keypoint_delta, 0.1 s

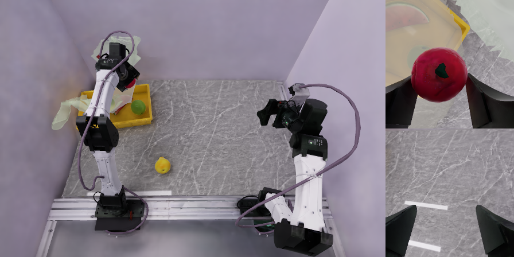R 301 639 466, -23 37 90, 97 17 18, 84. L -290 730 704, -18 78 60, 67 -35 65, 63. Camera 952, 1 85 52, 100 -1 0

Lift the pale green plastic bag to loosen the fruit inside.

R500500500496500499504501501 L476534504493531468512514464
